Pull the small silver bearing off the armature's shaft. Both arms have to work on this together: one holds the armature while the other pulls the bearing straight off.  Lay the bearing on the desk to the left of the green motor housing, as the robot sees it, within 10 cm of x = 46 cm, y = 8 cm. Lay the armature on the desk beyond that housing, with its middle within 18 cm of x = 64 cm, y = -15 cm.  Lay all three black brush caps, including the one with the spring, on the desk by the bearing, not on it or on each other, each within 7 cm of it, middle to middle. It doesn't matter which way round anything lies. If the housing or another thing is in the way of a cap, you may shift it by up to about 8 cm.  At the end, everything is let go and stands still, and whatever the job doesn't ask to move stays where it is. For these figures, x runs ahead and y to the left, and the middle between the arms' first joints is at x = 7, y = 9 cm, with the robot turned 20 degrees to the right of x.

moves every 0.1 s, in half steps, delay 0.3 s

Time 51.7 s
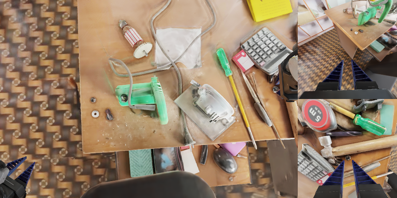C580 R603746303512599499501499400026e612638251 L419729249541565564585500447028e385629165

R502512500500500500473
R500504500502500500473
R500500500502500500482
R502500498500500500482
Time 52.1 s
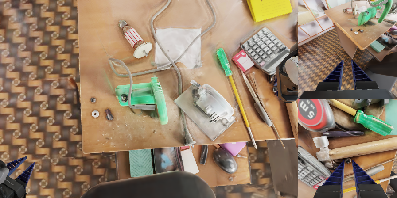C580 R603751303512599499501499400022e611642252 L419729249541565564585500447028e385629165

R502500498500500500482
R502490498
R502480498
R502460500
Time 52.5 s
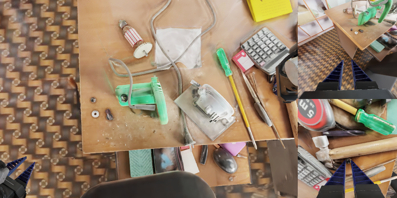C580 R603751303512599500501499400018e611641251 L419729249541565564585500447028e385629165

R502444502
R502450504
R498466504
R498484500
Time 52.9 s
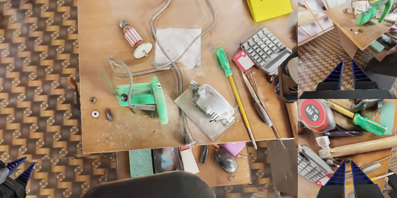C580 R603746302512599499501499400018e613638251 L419729249541565564585500447028e385629165

R500492502
hold
hold
hold
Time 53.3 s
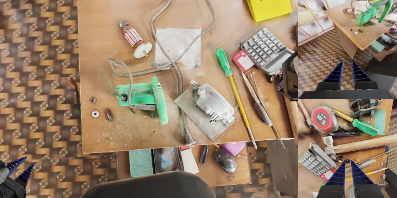C580 R603740302512599499501499400018e614634250 L419729249541565564585500447028e385629165

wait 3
R492494501500496500490
R482488500500490500490
R460470498502480500490
R442456497502472500490
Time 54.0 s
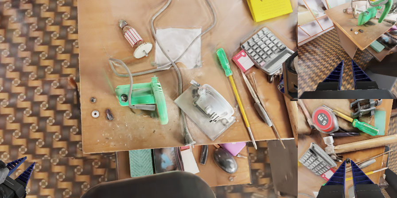C580 R603740302512599500501499400018e614634250 L419729249541565564585500447028e385629165

R425446497502464500490
R421442495502462500490
R419438493502462500490
R419438495504460500490
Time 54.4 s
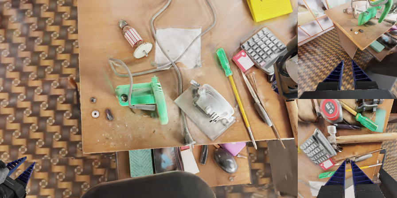C580 R594733301513599502517500401018e615630250 L419729249541565564585500447028e385629165

R417440495504460500490
R417442495502462500490
R421450495502464500490
R429460494504468502490
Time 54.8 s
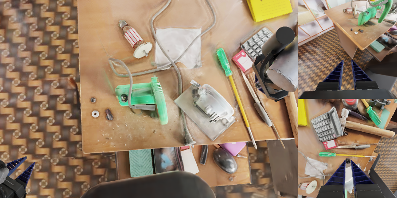C580 R579721300512599506543501410018e614626252 L419729249541565564585500447028e385629165

R443470493502474502490
R441476493502474500490e482522524
R433476492502472500490e475528530
R437480492502474502490
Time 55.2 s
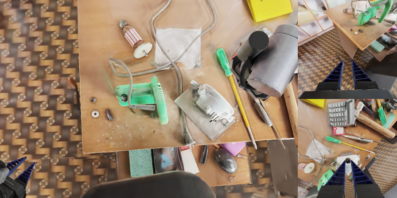C580 R564711298510599511563502422018e611626256 L419729249541565564585500447028e385629165

R439484491502474500490
R433488488502472500490
R437492488502474500490
R439496487502474500490
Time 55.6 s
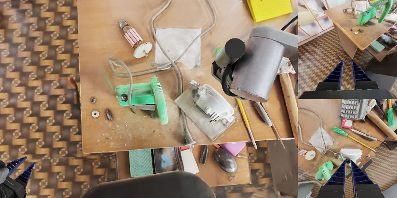C580 R552707296508599513576502435018e606630262 L419729249541565564585500447028e385629165

R432498484500472500490
R434498484500474500490
R434500486502474500490e453496536
R432500484502472500490e449492537
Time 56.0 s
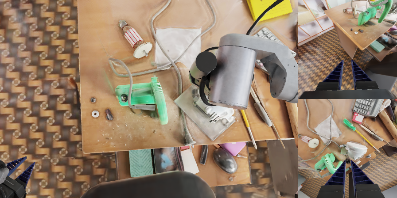C580 R539705294506599516587503450018e599634269 L419729249541565564585500447028e385629165

R436500486502474500490
R436500486502474500490
R432502484502474498490
R434500486500474498490e440488527
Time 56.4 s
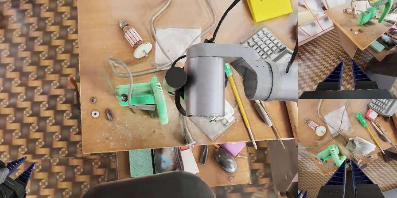C580 R526705291503598517595503467018e589634276 L419729249541565564585500447028e385629165

R436500486500474500490e442480525
R433500488502474500490
R436502484502474500490
R436500486502474500490
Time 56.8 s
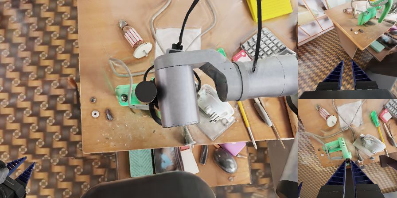C580 R514705287500598518599503483018e578635281 L419729249541565564585500447028e385629165

R432500486502474498490e435486514
R435500488502476500490e437480512
R437504488502474500490
R434508484502472498490
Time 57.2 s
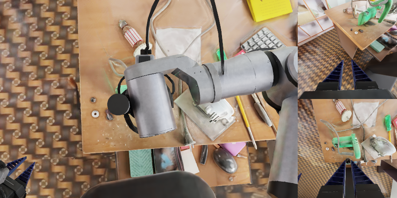C580 R499705284496598519600503505018e565634285 L419729249541565564585500447028e385629165

R440508485502476500490
R445516487502474500490
R440526485502470500490
R455522488502478500490
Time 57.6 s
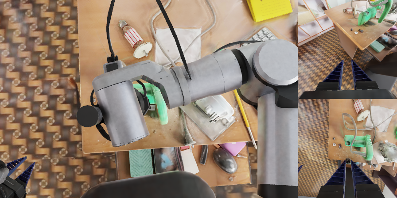C580 R486706281493598519597502523018e552633286 L419729249541565564585500447028e385629165

R463532489502478500490
R455546488502470500490
R467538487500478498490
R477544492500480498490
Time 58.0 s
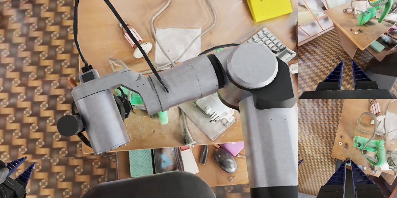C580 R476710279490598519591502541018e543635285 L419729249541565564585500447028e385629165

R473560492502474500490
R479558488500478498490
R483558489500478498490
R479564492502474500490
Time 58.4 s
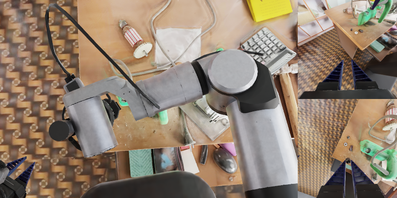C580 R469717277487597518583501555018e538638283 L419729249541565564585500447028e385629165

R483566489502476498490
R485562489500478498490
R487560493500480500490
R490552495502484500490
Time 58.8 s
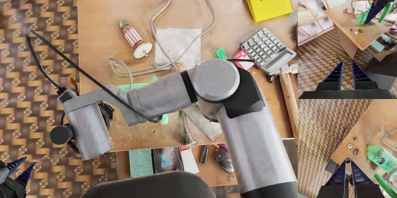C580 R464731275484597516570500571018e533644280 L419729249541565564585500447028e385629165

R493534495500490498490
R495528494
R498528498500496500490
R498526496
